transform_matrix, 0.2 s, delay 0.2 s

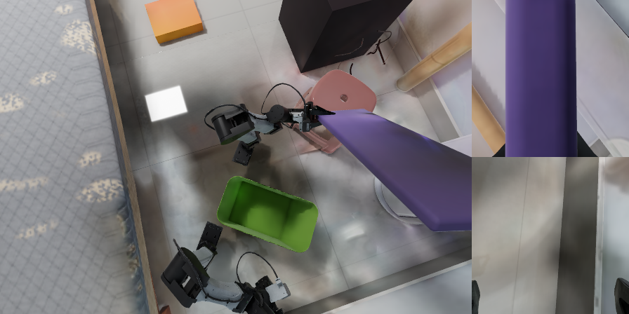R 344 -318 203, 69 1 -73, 59 -58 56, 94. L 259 381 443, 87 8 48, 39 -72 -57, 24. Camera 47 -11 1180, -7 18 -98, 93 36 0
right matrix: 0.416 0.594 0.689 0.344 0.813 -0.582 0.010 -0.318 0.407 0.556 -0.725 0.203; gripper: 0.094
left matrix: -0.302 0.387 0.871 0.259 -0.685 -0.724 0.083 0.381 0.663 -0.572 0.483 0.443; gripper: 0.024

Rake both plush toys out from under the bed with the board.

right matrix: 0.415 0.595 0.689 0.344 0.814 -0.581 0.011 -0.318 0.406 0.556 -0.725 0.203; gripper: 0.095
left matrix: -0.306 0.594 0.744 0.206 -0.556 -0.746 0.366 0.430 0.772 -0.302 0.559 0.450; gripper: 0.000
